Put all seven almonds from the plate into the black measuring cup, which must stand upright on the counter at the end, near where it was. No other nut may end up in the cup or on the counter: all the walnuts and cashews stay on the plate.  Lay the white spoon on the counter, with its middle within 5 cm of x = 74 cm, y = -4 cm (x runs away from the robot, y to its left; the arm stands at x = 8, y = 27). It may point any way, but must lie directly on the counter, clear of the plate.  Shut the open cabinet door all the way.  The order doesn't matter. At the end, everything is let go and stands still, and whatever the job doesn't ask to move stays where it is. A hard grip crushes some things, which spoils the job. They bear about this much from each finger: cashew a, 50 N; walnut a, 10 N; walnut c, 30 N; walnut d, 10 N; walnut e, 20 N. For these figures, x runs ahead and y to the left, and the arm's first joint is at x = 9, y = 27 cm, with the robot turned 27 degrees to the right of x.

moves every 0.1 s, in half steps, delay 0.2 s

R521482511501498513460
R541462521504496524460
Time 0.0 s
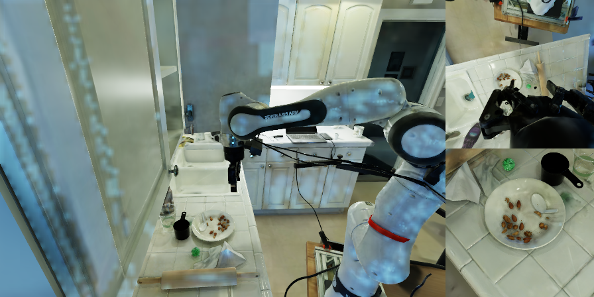C524 R514622421506599490481491402087e614543367

R567440533504492538460
R588424537507490549460
R601416536507488556460
R603416528507486559460
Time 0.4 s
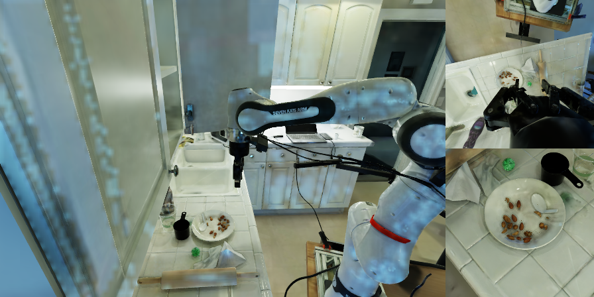C524 R520616426495600492484491402055e623545365

R599420523507486559460
R593422521507486559463
R587426527507486559473
R581428533507486559482
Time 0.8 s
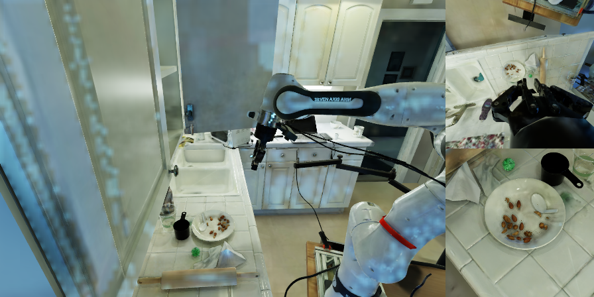C524 R536602433470595494491491401017e644551358

R577430542507484559492
R575430550507484559500
R570430557509486560500
R568428560509486560500
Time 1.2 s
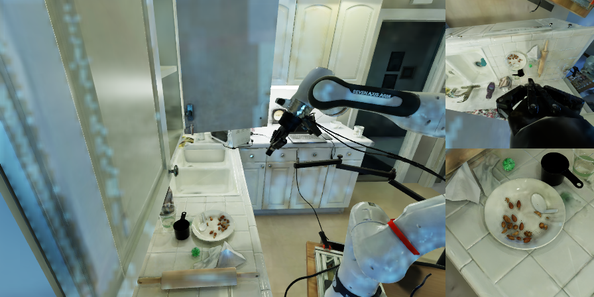C524 R549592441446584495498493400000e660561354

R567424562510486559500
R565420565508484558500
R540438545506488542500
R514458526505490529500
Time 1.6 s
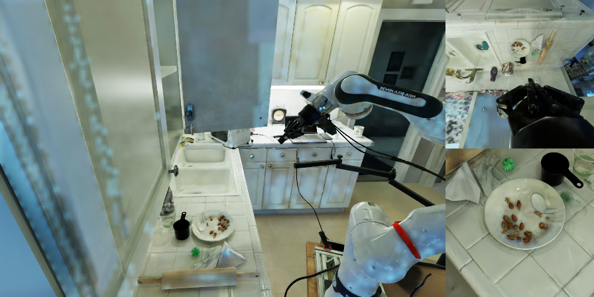C524 R562583451426567495504497400000e670569355

R496474507505492515500
R487482501505494508500
R488486504503496507500
R491486506503496507500
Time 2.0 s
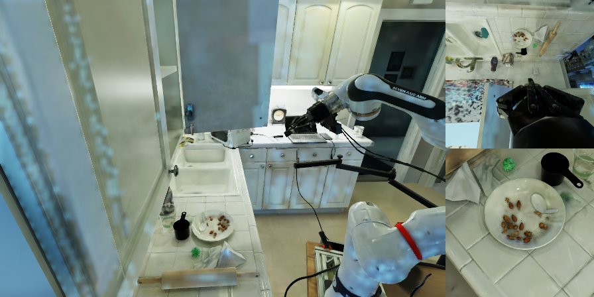C524 R565579453420559493507498400000e675574357

R493486507503498507500
R493486507504498505500
R493486507504498505500
R493486507504498505500
R493486507504498505500
R493486507504498505500
R494488506
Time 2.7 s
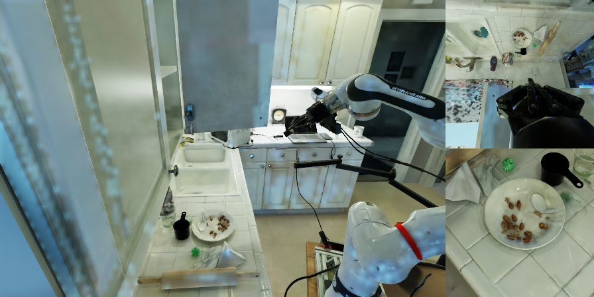C524 R565579453419559493508499400000e675574357

R495492504
R498498503
hold
hold
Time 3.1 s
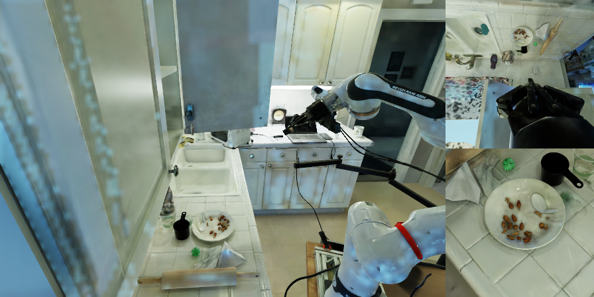C524 R564577454418557493508500400000e675574358

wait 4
R502492530498496499500
R502482556500490500500
R502480560498490499500
R501476569498486496500
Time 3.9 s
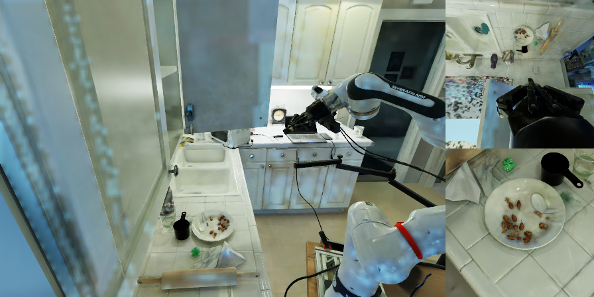C524 R564576457418556493509501400000e674573361

R503474573498484496500
R508468581499484494500
R510474566499486494500
R507472566497486493500
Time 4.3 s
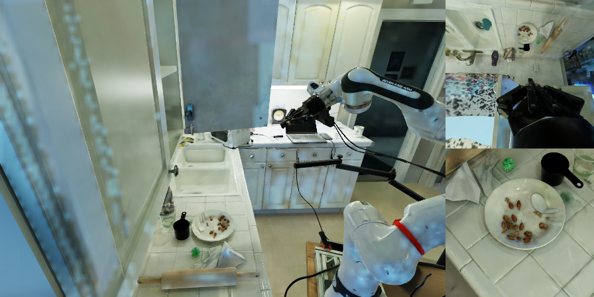C524 R564573468417555489515501401000e671570373

R507470571498486492500
R505466581500484493500
R505472567500486493500
R496472566500486493500
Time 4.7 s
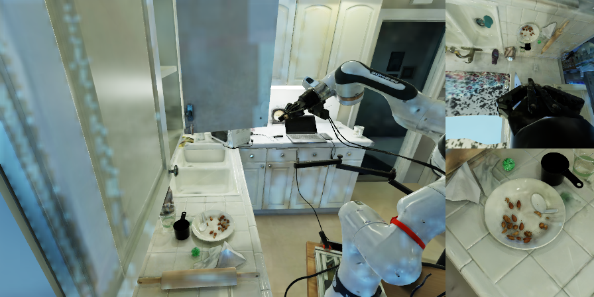C524 R564569479418555483521501402000e665568386

R489472569500486493500
R487470577500486493500
R491476563500488493500
R476478553500484493500
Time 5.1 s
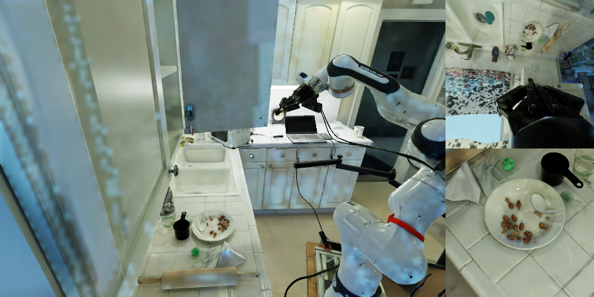C524 R560565490419554478527501404000e657568400

R464478546500478493500
R461482542500478493500
R447488516498474496500
R442496491496470500500
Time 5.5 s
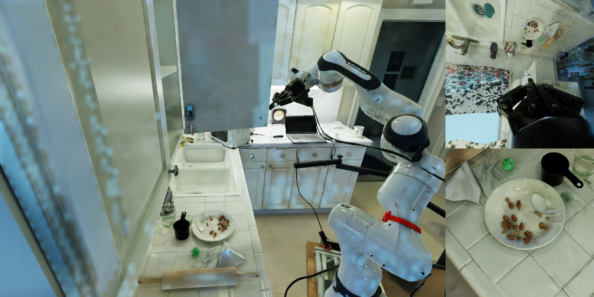C524 R553561497421554471536501407000e645570413

R460502481494474501500
R486510470494482501500
R512512458496490500500
R534514439
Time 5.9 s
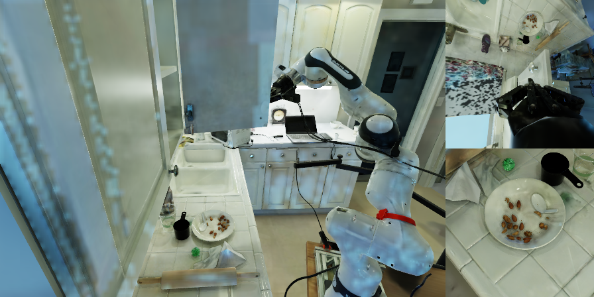C524 R541558495425553460548502412000e635572421

R543512418497500498500
R539514402498504496500
R532520395498506496500
R524526387497508493500
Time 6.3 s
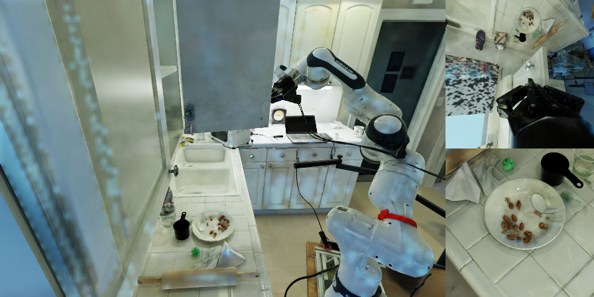C524 R545557486425551459549502413000e641571417

R515530410497506493500
R509530411497508493500
R503528410497508493500
R501522398496508495500
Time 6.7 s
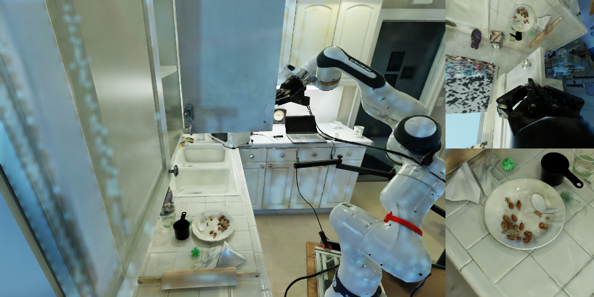C524 R548557473424552460548502412000e653567404

R503520414496508495500
R500516410495508497500
R496514405494510498500
R494510394492510497500
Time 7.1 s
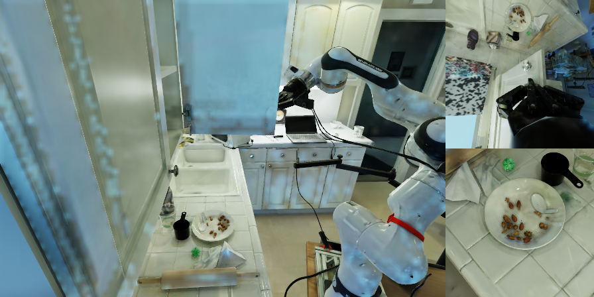C524 R547559462424554463546503411000e659566393

R497510408492508497500
R494508406493508500500
R489508403493510500500
R484508395493512500500
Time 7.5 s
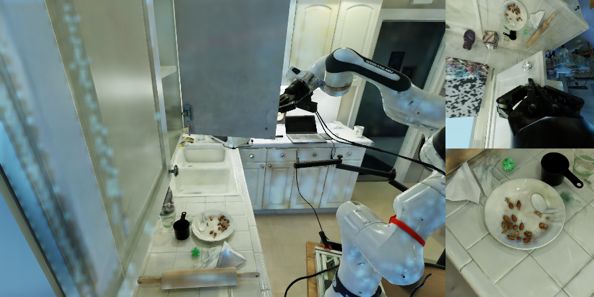C524 R545559450424554465544503410000e663566384

R490508408494510498500
R484508407496510500500
R479508406496512500500
R472508399494514501500
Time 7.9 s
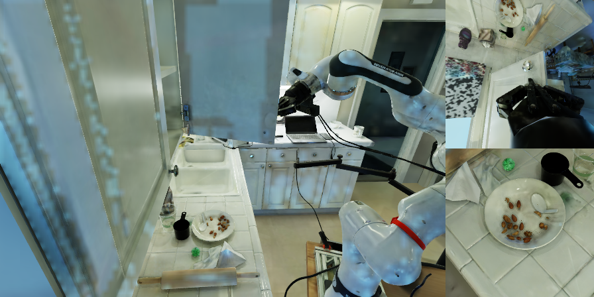C524 R542559440423554466541502409000e667567378

R479508413494512498500
R475510413494512498500
R469508414496514500500
R463508410496516500500
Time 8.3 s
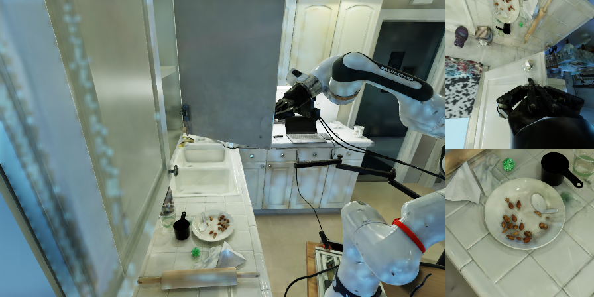C524 R536559427421553469537502407000e669568371

R471510422496514500500
R467512425497514498500
R462512426497514498500
R454510420497516498500
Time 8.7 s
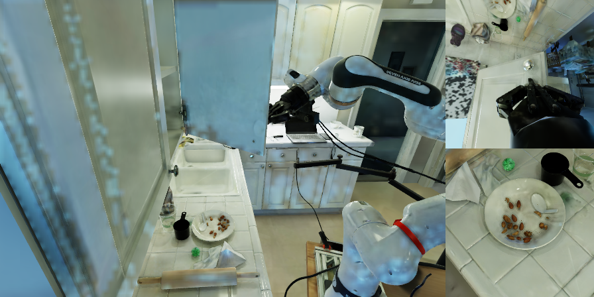C524 R529559417419553473533502406000e670569367

R462510433497514498500
R457512434497514498500
R452512438497514498500
R443512437497516498500
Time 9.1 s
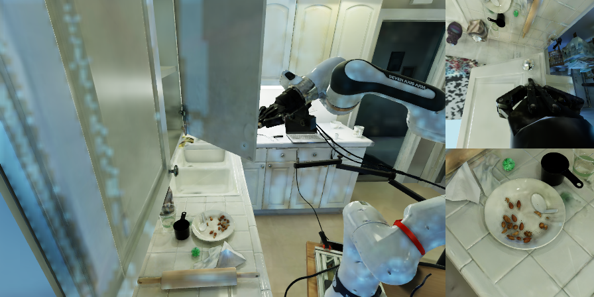C524 R521558407418552476529502404000e670568364

R452512448496514495500
R444514450496514495500
R436512455498516496500
R426512453498516496500
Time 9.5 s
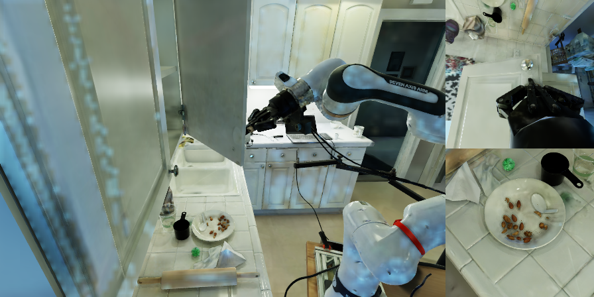C524 R513558399417552479526502403000e667566362

R438512460498514496500
R432512461498514496500
R427510463497514498500
R418508462497514498500
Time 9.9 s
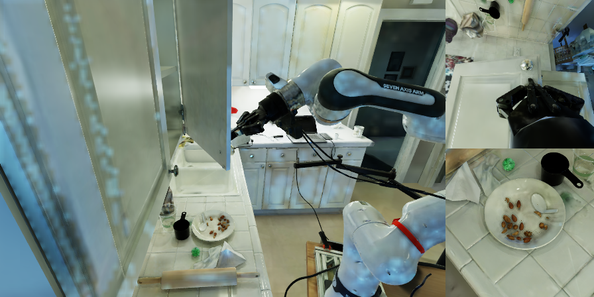C524 R503559393416552483521502402000e662562361

R431506468497512498500
R424504470495512497500
R418500472495512497500
R408498470497514498500
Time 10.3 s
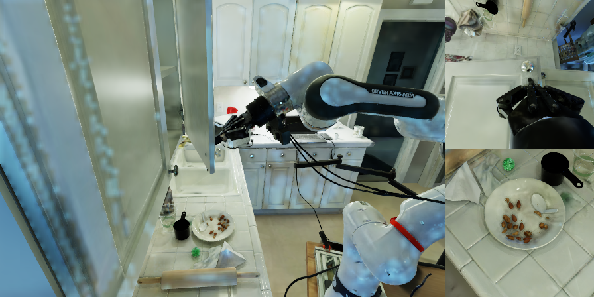C524 R493560388416552487516502401000e656557360

R406498473497514498500
R410498478497512498500
R421498485497510498500
R446496492497508498500
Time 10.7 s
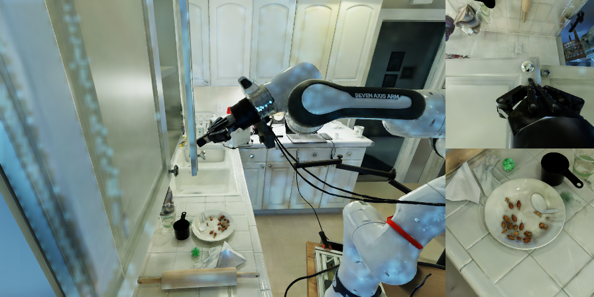C524 R481560385415552491511501401000e647552360

R458496495497508498500
R465494495497508498500
R470494495498508499500
R474496496498508499500
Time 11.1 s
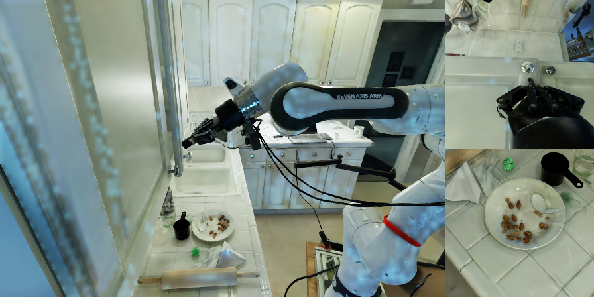C524 R473560384415553492510501400000e640548360

R477498499498508499500
R478498500498508499500
R478498500498508499500
R478498500498508499500
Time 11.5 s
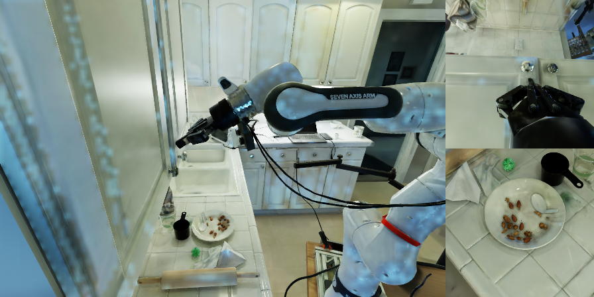C524 R470560383415552493509500400000e636547360

R480498501499508497500
R486498500499506497500
R487498501501506498500
R487498501501506498500
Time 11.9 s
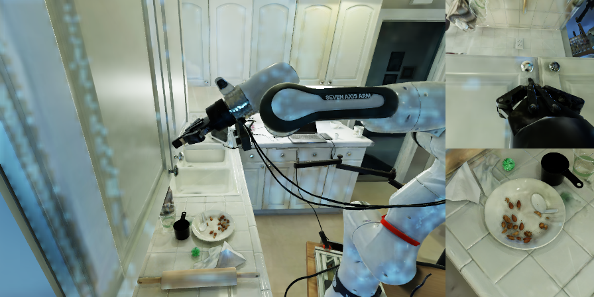C524 R468560383415552493508500400000e635547360

R487498501501506498500
R487498501501506498500
R487498501501506498500
R487498501
R487498501
R487498501
R487498501
R487498501
R487498501
R487498501
R518502502500508493500
R547506504499508487500
R554508504500508486500
R575522512499510480528
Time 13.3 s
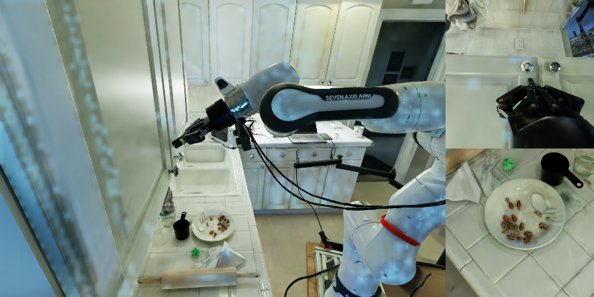C524 R469560383415553494507500400000e636547359

R589536521499510476528
R599552527498512473524
R581546521498510477515
R562558530498512477507
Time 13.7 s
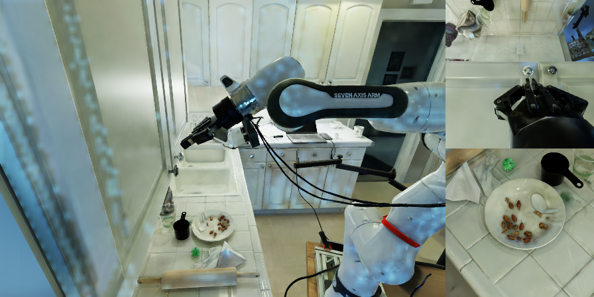C524 R477562386420560495505499400021e639548357

R545572541498512477500
R534588555500512474500
R528574546500510478500
R521574549500510478500
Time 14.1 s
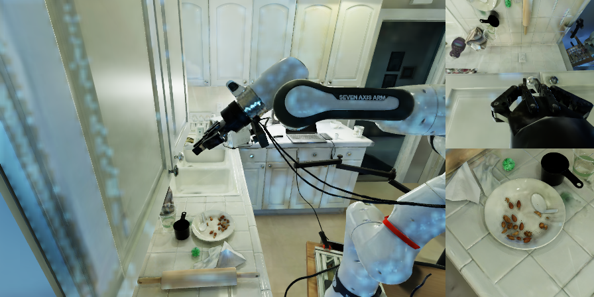C524 R482570391425566497502497400028e641549356

R516576553500508478500
R514586559499508476500
R514570549500506478500
R513572551502506478500
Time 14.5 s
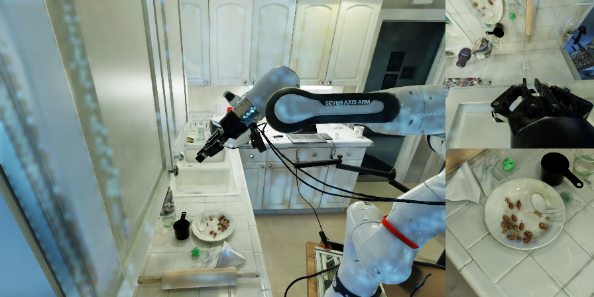C524 R483578397429571498499496400028e639548356

R513574554502506478500
R514580559502506475500
R515564550501504479500
R513566554501504479500
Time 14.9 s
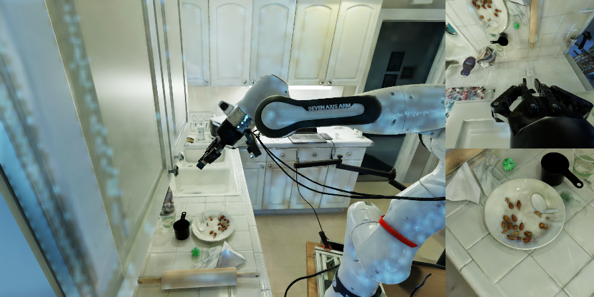C524 R483590406436577499495495400028e633546358

R512566555502504478500
R511572561502504475500
R510558551501504479500
R509560553500504478500
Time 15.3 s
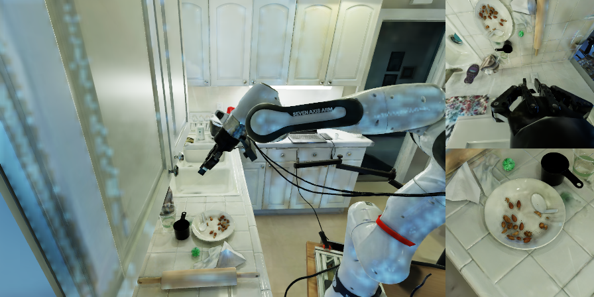C524 R483600413442582500492495400028e627545360

R509564556501504477500
R510572563502504475500
R510558551501502479500
R509560553500504478500
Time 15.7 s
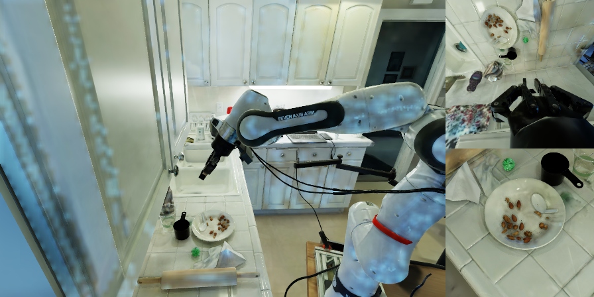C524 R482609420449586501489495401028e620544363

R509562556500504478500
R510568563499504476500
R510556551501504479500
R509558553500504478500
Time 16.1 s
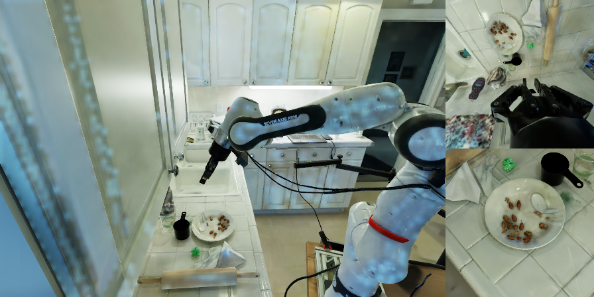C524 R482619427455589501487495401028e612543366

R509562556501504477500
R511568561499504476500
R510554551500504478500
R508560550500504478500
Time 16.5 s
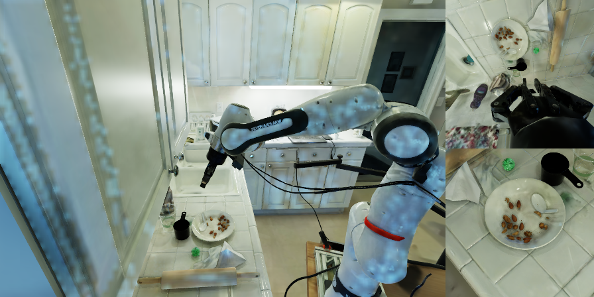C524 R482629435462593501484495401028e604544370

R508566550500504478500
R509574553499504476500
R510560544500504478500
R506564542498504477500
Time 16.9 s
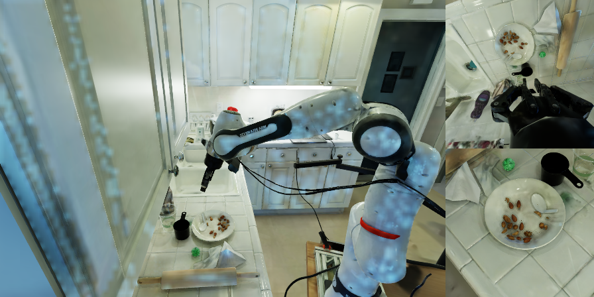C524 R481639441470595502482496402028e595546374

R506568539498504477500
R505578541497506475500
R507562533500506478500
R504566531500508478500
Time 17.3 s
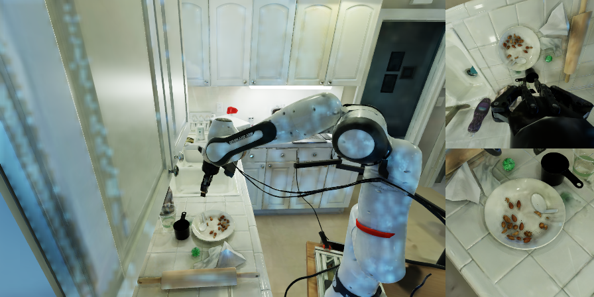C524 R480650446477597501481496402028e586549378

R504570527498510477500
R503576525499510476500
R505564522500510478500
R503558521499510480500
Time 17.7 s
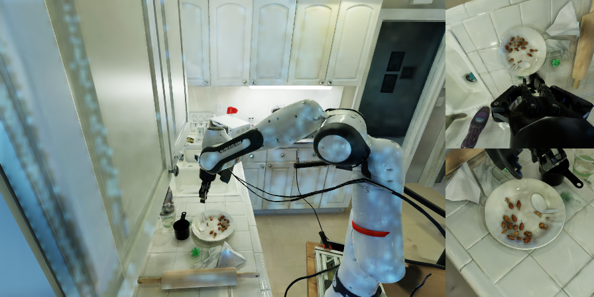C524 R479661449485599500480497402028e578553382

R505548518500510481500
R506538513499510483500
R509532513501510484500
R508524510500508486500
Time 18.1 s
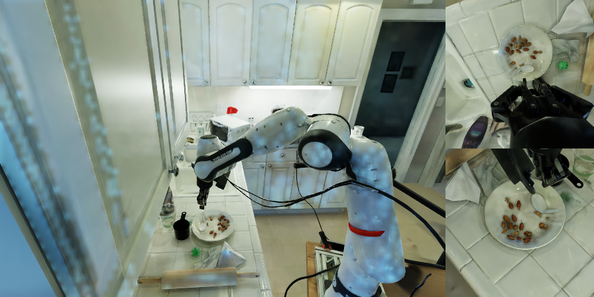C524 R478671451491600500479498402028e571557385

R509518508500508486500
R510514506500508488500
R512512508500508488500
R513512506500508488500
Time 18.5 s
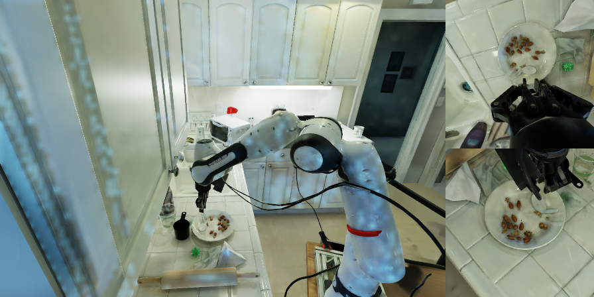C524 R477675452494600499478498403028e567560387

R513512506500508488500
R513508506500508488500
R514502504502508489500
R514496504501508491500
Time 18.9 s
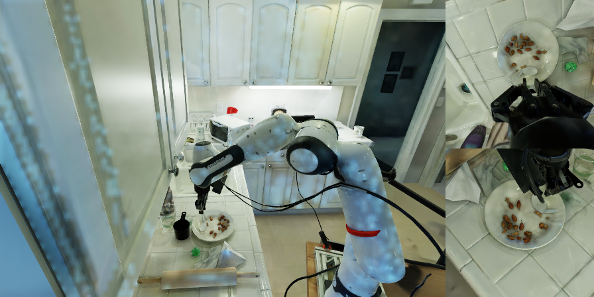C524 R477678453496600499477498403028e566562388

R515492502501508491500
R516492501501506491500
R516492501501506491500
R518492502501506491500
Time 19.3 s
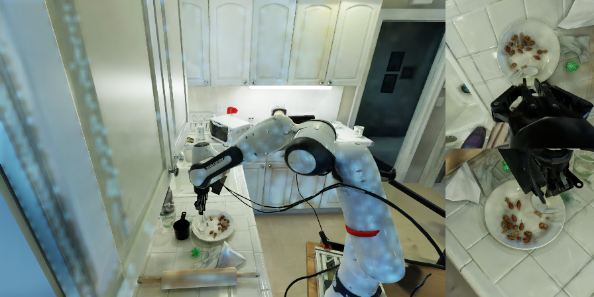C524 R476678453496600499477498403028e565562388

R516492501501506491500
R516492501501506491500
R516494501503508492500
R516494501503508492500
R516494501503508492500
R518494502503506492500
R518494502500506493500
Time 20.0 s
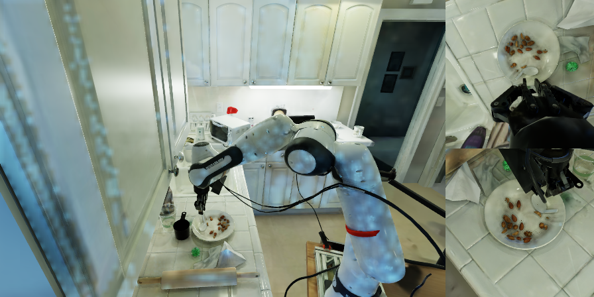C524 R476678453497600499477498403028e565562388

R518494502500506493500
R516502505500522493500
R514508511500540493500
R514514516500552493500
R510518518500558493500
R504520517500560496500
